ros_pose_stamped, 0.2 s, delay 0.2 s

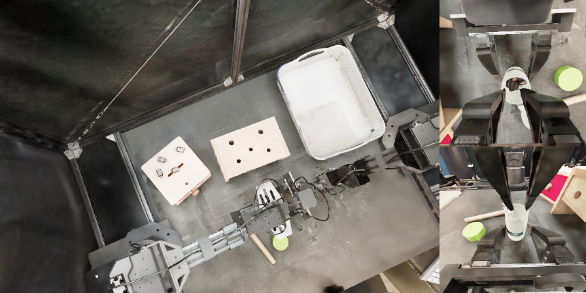R -6 69 38, -2 97 -25, 100 2 0, 46. L -2 77 92, 0 -14 -99, -100 3 0, 18. Camera 77 207 1058, 15 -7 -99, -40 -92 0
right_pose: {position: {x: -0.0064, y: 0.0688, z: 0.0375}, orientation: {x: -0.554, y: -0.564, z: -0.428, w: 0.438}}
right_gripper: {position: 0.0461}
left_pose: {position: {x: -0.0016, y: 0.0769, z: 0.0924}, orientation: {x: 0.696, y: -0.715, z: 0.048, w: 0.049}}
left_gripper: {position: 0.0184}

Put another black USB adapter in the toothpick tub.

right_pose: {position: {x: -0.0061, y: 0.0667, z: 0.0347}, orientation: {x: -0.559, y: -0.566, z: -0.425, w: 0.433}}
right_gripper: {position: 0.0007}
left_pose: {position: {x: 0.0122, y: 0.0852, z: 0.1362}, orientation: {x: 0.684, y: -0.727, z: 0.048, w: 0.046}}
left_gripper: {position: 0.0175}
